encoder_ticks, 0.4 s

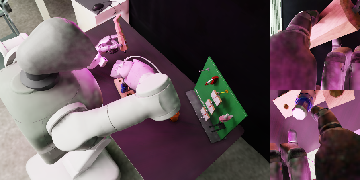R joints 122 -23 -48 110 -126 -14 12, 351 9 170, 33 5 -94, 8 -100 -3, 43, tips -52 -70 201, -48 -123 200, -26 -78 97, -6 -81 91, 13 -87 80. L joints 0 -20 79 96 -69 -10 21, 472 163 242, 48 -83 29, 88 45 -18, 37, tips -52 75 194, -53 124 195, -28 80 95, -8 83 91, 11 89 81. Camera -20 -527 1156, 33 39 -86, 77 -64 0
3438,1785,1503,3300,616,1894,2189,43,-52,-70,201,-48,-123,200,-26,-78,97,-6,-81,91,13,-87,80,2051,1815,2946,3136,1259,1936,2281,37,-52,75,194,-53,124,195,-28,80,95,-8,83,91,11,89,81

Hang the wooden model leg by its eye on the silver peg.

3472,1774,1518,3304,651,1900,2230,57,-55,-64,201,-51,-130,201,-26,-78,97,-6,-81,91,13,-87,80,2051,1815,2946,3136,1259,1936,2281,0,-52,75,194,-53,124,195,-28,80,95,-8,83,91,11,89,81
